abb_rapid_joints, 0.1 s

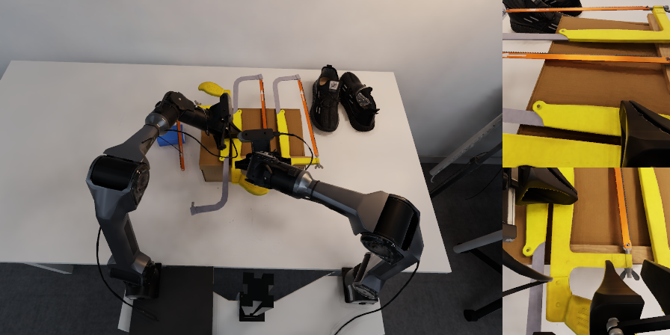R joints 61 96 -78 -36 64 69, 292 -26 172, 55 -7 -83, 4 -99 10, 36. L joints -16 110 -84 -54 60 97, 393 47 149, 9 -74 -66, -99 -12 0, 0. Camera -105 16 886, 46 -1 -89, 2 -100 2
T_ROB_R: MoveAbsJ [61.3,95.5,-78.3,-35.5,63.8,69.0], vmax, fine, tool0;
T_ROB_R: g_MoveTo 35.9;
T_ROB_L: MoveAbsJ [-16.2,109.7,-84.2,-54.1,60.2,96.7], vmax, fine, tool0;
T_ROB_L: g_MoveTo 0.0;

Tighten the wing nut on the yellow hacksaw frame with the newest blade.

T_ROB_R: MoveAbsJ [62.8,96.0,-77.7,-36.0,65.4,70.5], vmax, fine, tool0;
